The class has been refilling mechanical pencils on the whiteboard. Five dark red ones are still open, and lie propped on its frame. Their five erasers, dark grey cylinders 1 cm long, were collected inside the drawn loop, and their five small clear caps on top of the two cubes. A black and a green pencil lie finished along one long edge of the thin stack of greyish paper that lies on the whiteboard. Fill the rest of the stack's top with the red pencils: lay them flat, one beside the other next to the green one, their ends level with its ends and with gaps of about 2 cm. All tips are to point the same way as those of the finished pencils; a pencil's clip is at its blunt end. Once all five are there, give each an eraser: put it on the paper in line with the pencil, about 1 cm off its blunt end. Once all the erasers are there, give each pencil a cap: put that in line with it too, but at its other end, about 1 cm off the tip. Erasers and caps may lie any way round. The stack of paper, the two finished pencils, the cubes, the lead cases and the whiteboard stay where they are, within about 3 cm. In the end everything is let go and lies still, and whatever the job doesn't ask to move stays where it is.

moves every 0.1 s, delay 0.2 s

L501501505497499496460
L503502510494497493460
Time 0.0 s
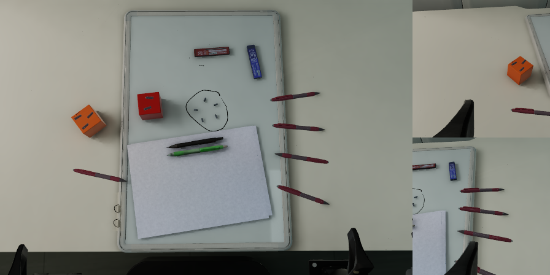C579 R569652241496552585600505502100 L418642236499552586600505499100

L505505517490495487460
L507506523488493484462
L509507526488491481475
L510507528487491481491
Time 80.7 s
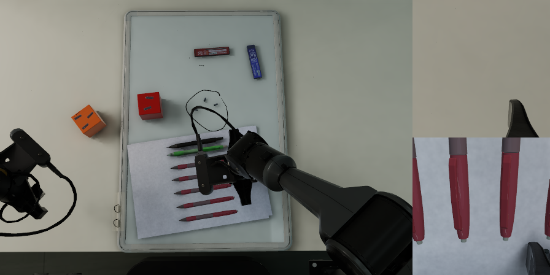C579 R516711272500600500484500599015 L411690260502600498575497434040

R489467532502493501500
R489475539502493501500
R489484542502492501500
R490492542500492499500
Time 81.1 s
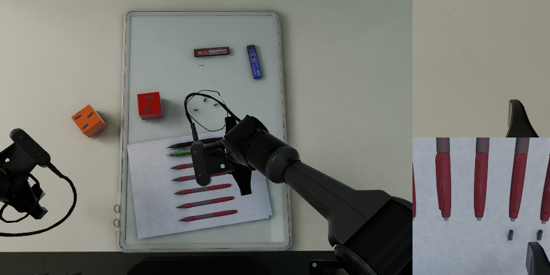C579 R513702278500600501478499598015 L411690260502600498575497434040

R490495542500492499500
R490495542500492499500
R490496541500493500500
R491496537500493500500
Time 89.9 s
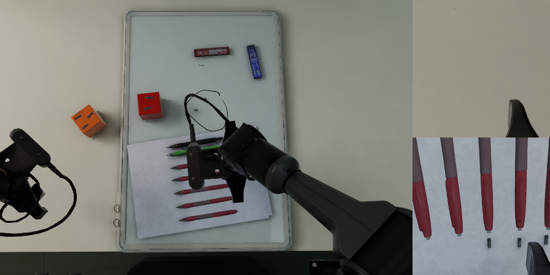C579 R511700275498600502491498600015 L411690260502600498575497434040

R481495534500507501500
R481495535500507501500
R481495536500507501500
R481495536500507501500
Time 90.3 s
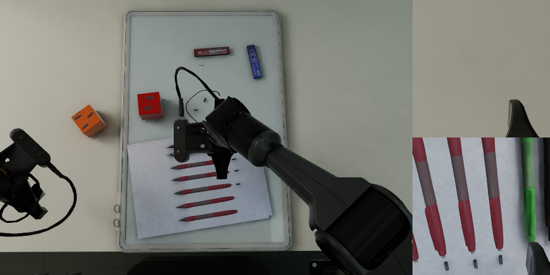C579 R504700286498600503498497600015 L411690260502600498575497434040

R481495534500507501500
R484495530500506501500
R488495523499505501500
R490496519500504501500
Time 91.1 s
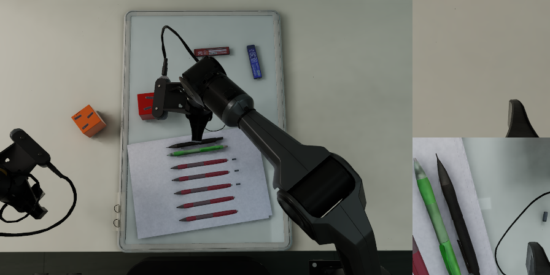C579 R494701304497600505509495599015 L411690260502600498575497434040

R497497506
R498500504499502500500
R498502503
R498503503498501499500
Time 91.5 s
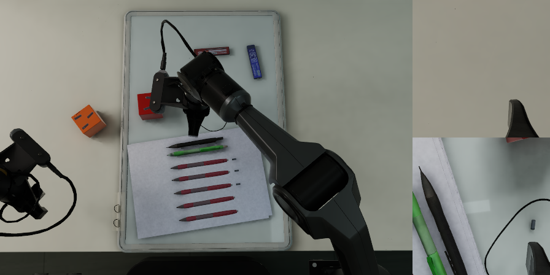C579 R493702307496600506511495599015 L411690260502600498575497434040

R499500502
R499497501
R499494501
R499493502
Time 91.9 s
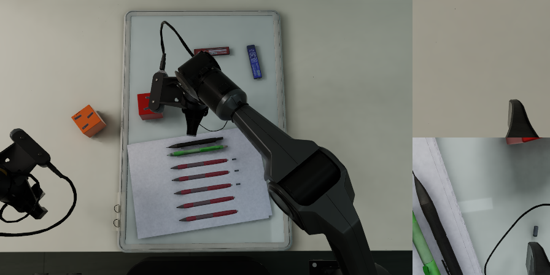C579 R492705307498600504512496599015 L411690260502600498575497434040

R499493501
R500495501
R500497500
R500497501
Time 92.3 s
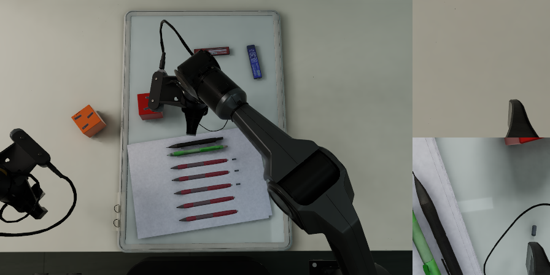C579 R492704308498600504512496599015 L411690260502600498575497434040

R499498500
hold
hold
hold
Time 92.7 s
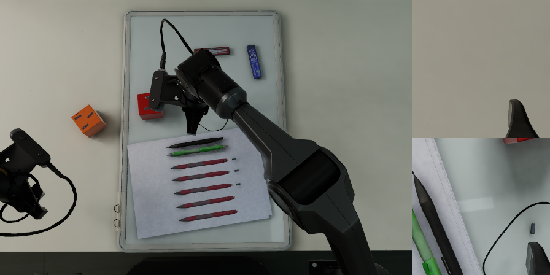C579 R492704308498600504512496599015 L411690260502600498575497434040

R499509501499501500500
R499520502498501499500
R499526503
R499530502
R499525502498500499500
R498520502
R498515503499500500500
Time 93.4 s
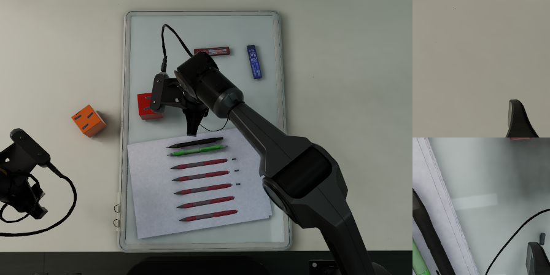C579 R493710308500600501513499599015 L411690260502600498575497434040

R498511502
R498508502
R499507501
R500506500500500499484
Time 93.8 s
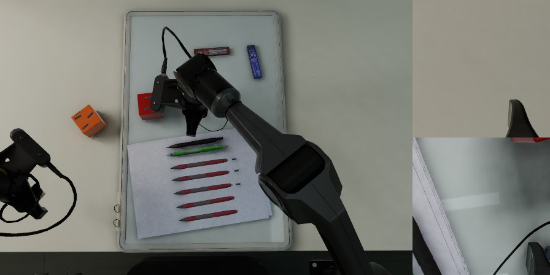C579 R493714308500600500513500599015 L411690260502600498575497434040

R500504500500500499485
R500493499501500501500
R500482499502499502500
R506478487501497500500
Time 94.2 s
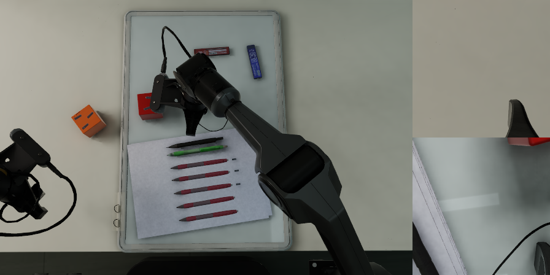C579 R492714309500600500513500599003 L411690260502600498575497434040

R512477476499495499500
R516484467499493499498
R516491463499492499498
R515496462501492500498
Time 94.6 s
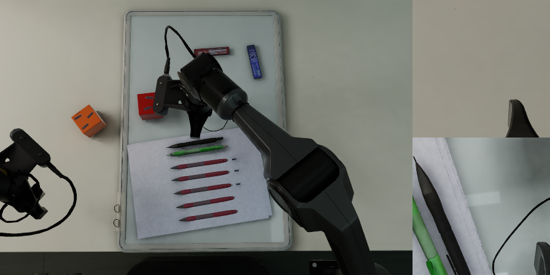C579 R496707304501600499512501599002 L411690260502600498575497434040

R515498462501492501498
R515499462502492501498
R515499463502492501498
R515499462502492501498
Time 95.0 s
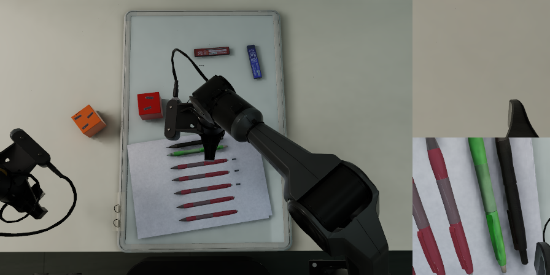C579 R502705292502600498505502600002 L411690260502600498575497434040

R516499463501491501498
R517499463501491501498
R517500462501491501498
R517501462501492501498
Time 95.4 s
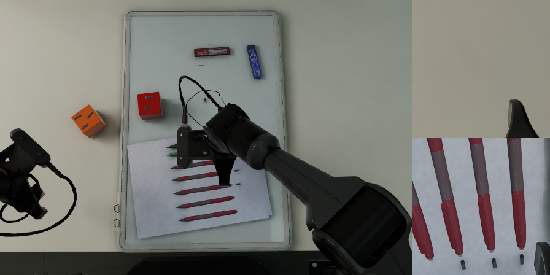C579 R508703279502600498498502600002 L411690260502600498575497434040

R517501461502492501498
R516503463501492501498
R515505467501493501498
R511505474501494501498
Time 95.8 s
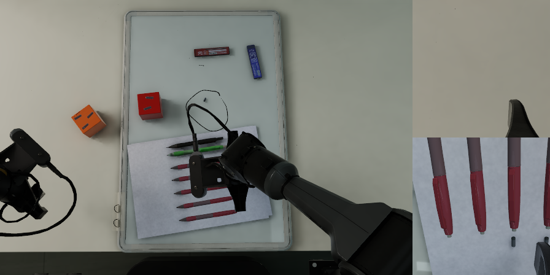C579 R514703267502600498490502599002 L411690260502600498575497434040

R507510482501495501498
R504514488501496501498
R503516492501496501498
R503515493501496500498
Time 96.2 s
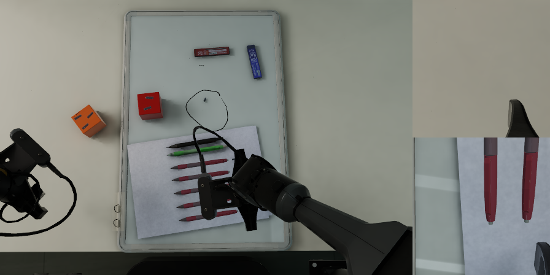C579 R518704259501600498485502599002 L411690260502600498575497434040

R502515494501497499498
R503515495
R503515497
R504515498
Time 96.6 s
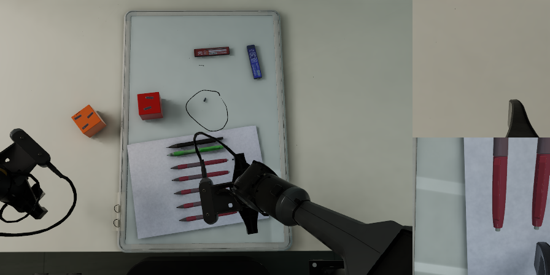C579 R518707258500600500484500599002 L411690260502600498575497434040

R504515498
R504512497
R504509497
R504507497
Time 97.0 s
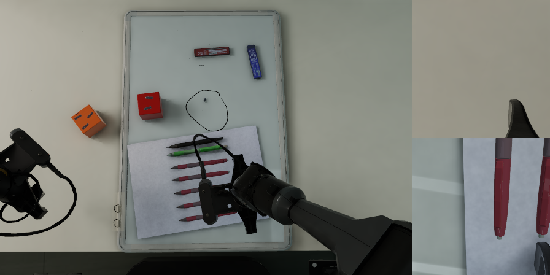C579 R518710258500600500483500599002 L411690260502600498575497434040

R504507497
R504507497
R504505498
R502503499
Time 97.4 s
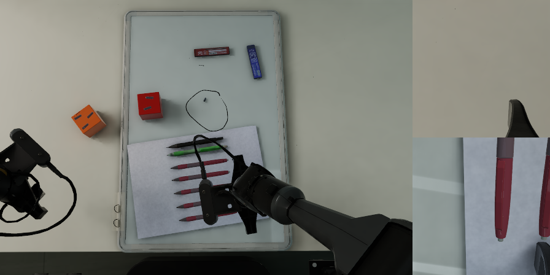C579 R518711258500600500483500599002 L411690260502600498575497434040

hold
hold
hold
hold
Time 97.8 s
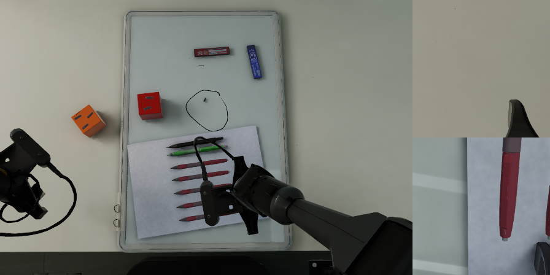C579 R519712257501600500482500598002 L411690260502600498575497434040

R500498499500500500514
R500497499500500500514
R500489500500500500510
R500480500
R498473502500506501500
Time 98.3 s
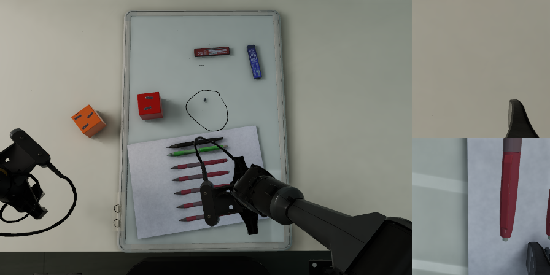C579 R519712257501600500482500598015 L411690260502600498575497434040

R497470504500513501500
R493472511500520502500
R492474516501523502500
R490478521501525502500
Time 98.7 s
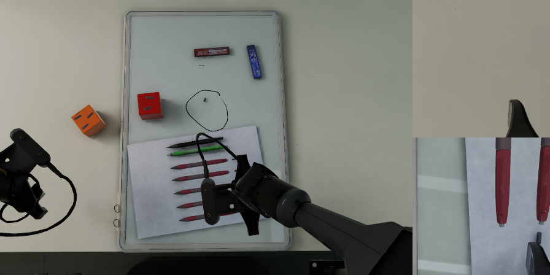C579 R519706258501600500489500599015 L411690260502600498575497434040

R490481524500526502500
R490485526500527502500
R491490525500526502500
R491493524499526501500
